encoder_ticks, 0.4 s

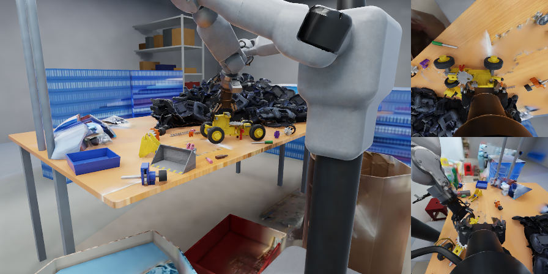R joints -129 -47 90 73 69 -9 -66, 562 -80 214, -1 71 -70, 100 1 0, 87. L joints 127 70 -88 -105 33 -18 38, 513 -61 93, 42 -28 -86, 50 86 -3, 78. Camera -249 853 295, 67 -71 -23, -73 -68 0
579,1510,3073,2877,2830,1949,1298,87,3487,2841,1043,851,2421,1842,2485,78

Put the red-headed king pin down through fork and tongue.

600,1473,3049,2865,2783,1916,1292,37,3487,2841,1043,851,2421,1841,2485,37
